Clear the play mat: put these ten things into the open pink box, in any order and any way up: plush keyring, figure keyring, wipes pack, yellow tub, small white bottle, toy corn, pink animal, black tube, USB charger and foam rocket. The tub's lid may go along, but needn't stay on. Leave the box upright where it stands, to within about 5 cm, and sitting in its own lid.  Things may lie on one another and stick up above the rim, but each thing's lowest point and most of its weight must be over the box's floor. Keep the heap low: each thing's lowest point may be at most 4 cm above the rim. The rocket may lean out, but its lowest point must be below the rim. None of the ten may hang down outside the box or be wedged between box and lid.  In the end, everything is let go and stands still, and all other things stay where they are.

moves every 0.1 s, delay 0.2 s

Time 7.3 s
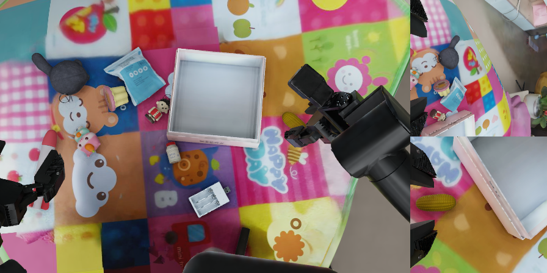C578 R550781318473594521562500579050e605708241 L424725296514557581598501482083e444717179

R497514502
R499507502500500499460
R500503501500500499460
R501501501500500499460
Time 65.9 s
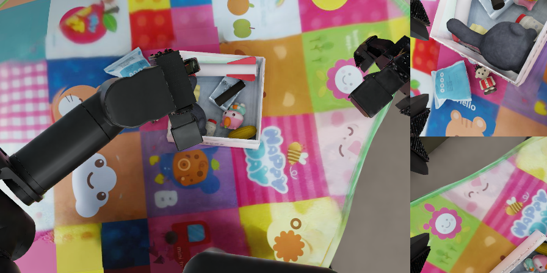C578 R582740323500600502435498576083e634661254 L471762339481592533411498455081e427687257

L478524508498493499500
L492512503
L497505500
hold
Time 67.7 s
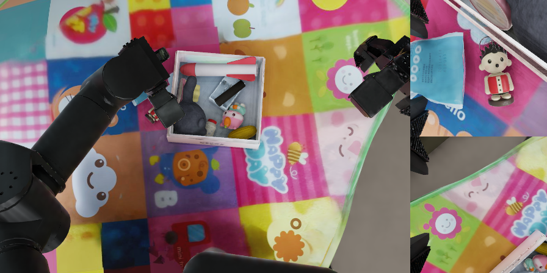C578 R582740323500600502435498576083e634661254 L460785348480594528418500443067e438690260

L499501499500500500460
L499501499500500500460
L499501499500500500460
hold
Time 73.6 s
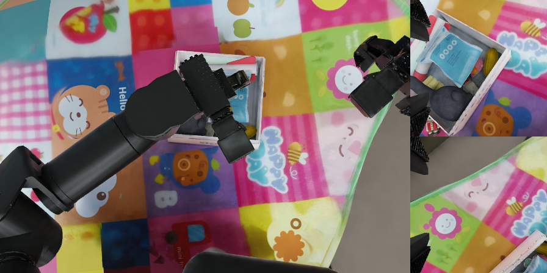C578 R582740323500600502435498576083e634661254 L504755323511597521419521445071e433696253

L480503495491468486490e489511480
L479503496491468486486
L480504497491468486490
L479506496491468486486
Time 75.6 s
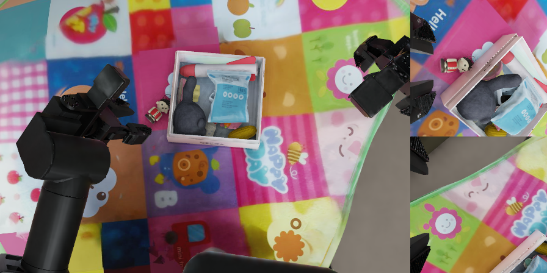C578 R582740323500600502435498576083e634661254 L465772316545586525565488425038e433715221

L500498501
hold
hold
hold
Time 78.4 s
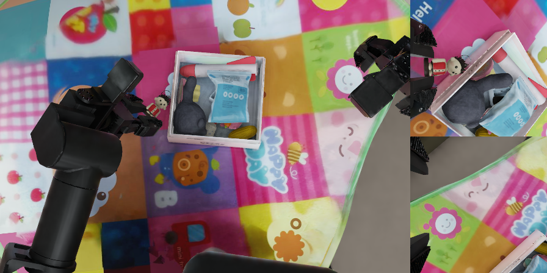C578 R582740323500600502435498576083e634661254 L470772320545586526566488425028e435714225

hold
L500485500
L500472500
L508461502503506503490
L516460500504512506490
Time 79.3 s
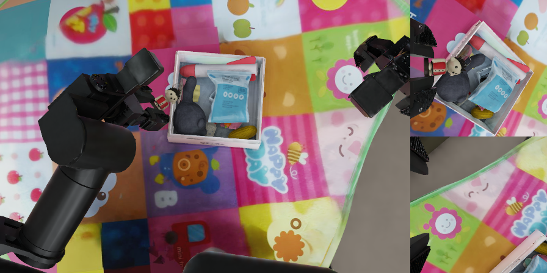C578 R582740323500600502435498576083e634661254 L480755318538590521544503410028e429708234

L539494493510533518490
L540496493510533518490
L539502493510532517490
L538506493510531517490
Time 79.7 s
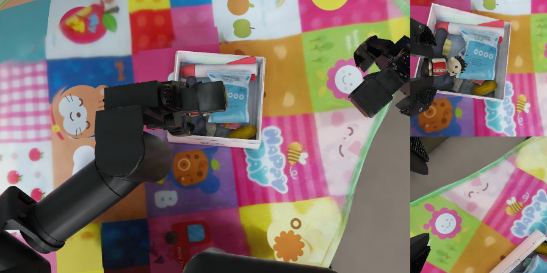C578 R582740323500600502435498576083e634661254 L496752315524595520497522402028e429702243

L529515495508525514490
L523521497506519511490
L511524498503509506490
L505523499501503502490
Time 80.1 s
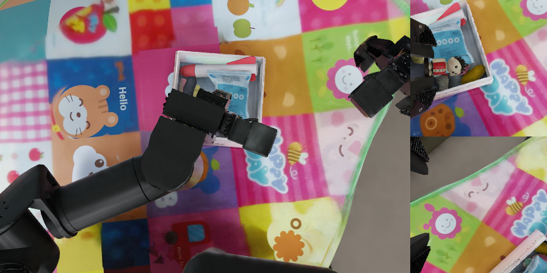C578 R582740323500600502435498576083e634661254 L508758313514596524458528413028e433700249

L499519500
L500516498
L501508499499501500514
L501503498499501500513
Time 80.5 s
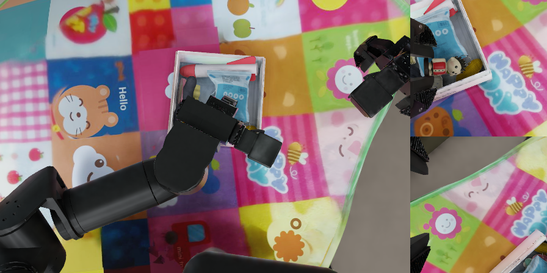C578 R582740323500600502435498576083e634661254 L509765314512596525456528415028e435701249

L501499500500500500511
L501499500500500500505
hold
hold
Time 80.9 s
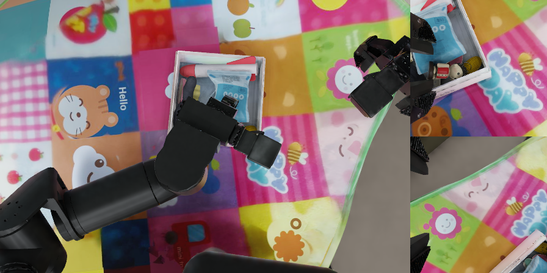C578 R582740323500600502435498576083e634661254 L509766313512596524455527415039e435701248

hold
L499489498
L497479495
L481470500501500499507
L467467504501499499507
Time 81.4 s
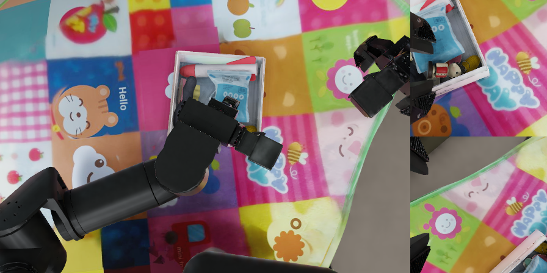C578 R582740323500600502435498576083e634661254 L509762311513596523455527415039e432700248

L448473512501499500527
L439479516501500500523
L431484520501499501533
L432486521501499500523
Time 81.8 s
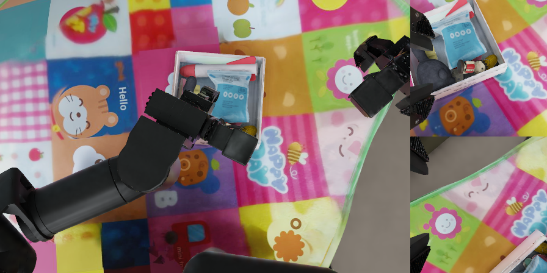C578 R582740323500600502435498576083e634661254 L492752314513596523455527415060e420694245

L433487521501499500515
L432488521501498501506
L448489516
L462490511
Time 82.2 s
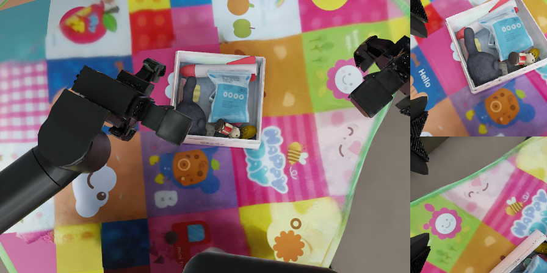C578 R582740323500600502435498576083e634661254 L466747321513596524455528415083e407686239

L482494506
L492497503
hold
hold
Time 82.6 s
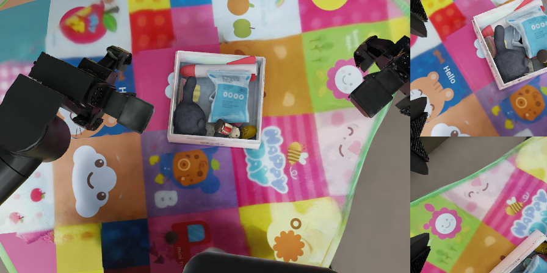C578 R582740323500600502435498576083e634661254 L457745324512596525455528415083e402682236

hold
hold
hold
hold
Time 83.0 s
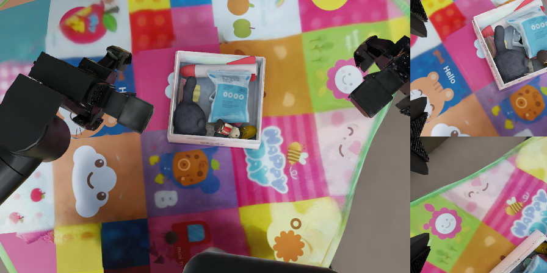C578 R582740323500600502435498576083e634661254 L457745324512596525456528415083e402682236

hold
hold
hold
hold
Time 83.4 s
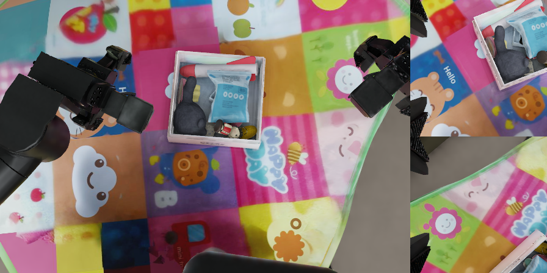C578 R582740323500600502435498576083e634661254 L457745324512596525456528415083e402682236

hold
hold
hold
hold
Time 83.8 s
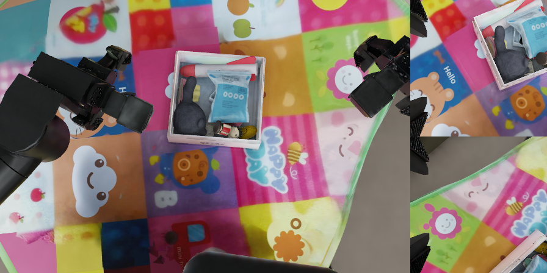C578 R582740323500600502435498576083e634661254 L457745324512596525456528415083e402682236

done
